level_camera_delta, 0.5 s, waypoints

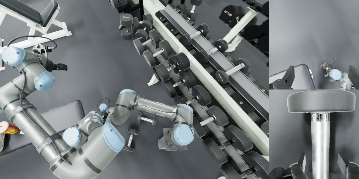R -300 1497 434, 0 100 0, 83 0 56, 56. L -465 653 485, 0 89 46, 100 -2 5, 87. Camera 1574, 0 88 47, 100 0 0

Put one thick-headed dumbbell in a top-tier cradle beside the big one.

R500543500500500500499 L500500500500500500501
